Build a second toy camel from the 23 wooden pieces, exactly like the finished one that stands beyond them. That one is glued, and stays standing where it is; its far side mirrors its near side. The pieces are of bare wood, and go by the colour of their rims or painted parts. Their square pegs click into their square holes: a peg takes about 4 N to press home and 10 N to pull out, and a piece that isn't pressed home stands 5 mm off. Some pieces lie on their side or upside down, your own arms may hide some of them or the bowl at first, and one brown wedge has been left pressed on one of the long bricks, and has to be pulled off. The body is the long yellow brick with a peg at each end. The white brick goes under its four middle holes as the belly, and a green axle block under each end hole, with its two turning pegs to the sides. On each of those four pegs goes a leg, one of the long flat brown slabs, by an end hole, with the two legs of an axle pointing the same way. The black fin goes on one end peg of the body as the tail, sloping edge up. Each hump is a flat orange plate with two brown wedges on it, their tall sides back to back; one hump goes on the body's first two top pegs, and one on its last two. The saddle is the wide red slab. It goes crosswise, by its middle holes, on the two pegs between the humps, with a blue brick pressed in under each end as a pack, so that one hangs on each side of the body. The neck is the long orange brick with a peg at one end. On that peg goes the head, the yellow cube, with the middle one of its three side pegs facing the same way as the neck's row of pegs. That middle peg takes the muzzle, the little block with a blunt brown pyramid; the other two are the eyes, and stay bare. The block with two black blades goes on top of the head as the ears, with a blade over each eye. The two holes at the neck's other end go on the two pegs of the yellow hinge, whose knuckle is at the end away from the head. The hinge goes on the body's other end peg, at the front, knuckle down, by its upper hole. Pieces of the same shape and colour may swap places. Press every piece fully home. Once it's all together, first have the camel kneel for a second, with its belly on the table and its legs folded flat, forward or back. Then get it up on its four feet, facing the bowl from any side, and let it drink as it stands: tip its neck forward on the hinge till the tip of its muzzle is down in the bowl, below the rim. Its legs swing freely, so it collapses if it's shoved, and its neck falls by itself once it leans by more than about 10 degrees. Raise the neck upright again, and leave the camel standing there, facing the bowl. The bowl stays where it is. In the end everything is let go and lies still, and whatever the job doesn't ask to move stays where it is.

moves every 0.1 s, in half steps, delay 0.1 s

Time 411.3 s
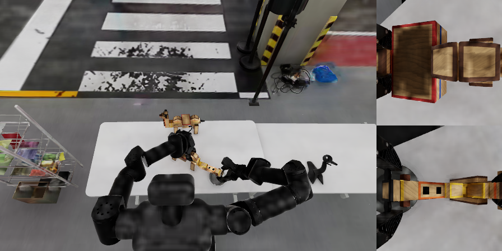C558 R558830359456586525549499587063e615703304 L512823384523597488549499587031e441739333

R508538497
R508540495
R506526498
R506522498
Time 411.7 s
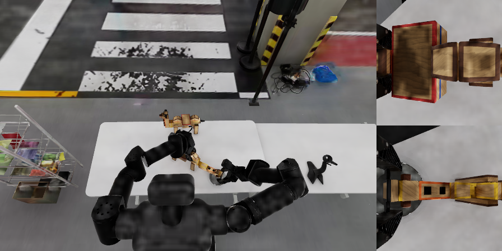C558 R559836358456586525549500587063e613706308 L512823384523597488549499587031e441739333

R506522498
R504522498
R504514498
R504514498
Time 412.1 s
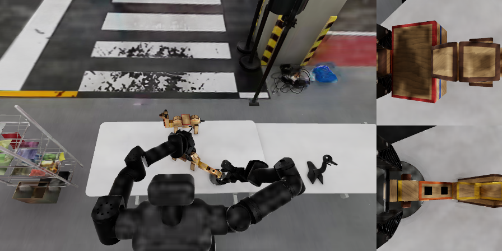C558 R559840358456586525549500587063e611708311 L512823384523597488549499587031e441739333

R504516500
R504518500
R504516500
R504510500
